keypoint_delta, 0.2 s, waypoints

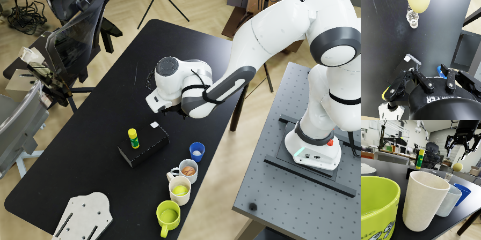R -21 967 662, 5 98 17, 98 -1 -22, 74. Camera 1156, 0 83 55, 100 0 0

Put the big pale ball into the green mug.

R509488603481503485507504478
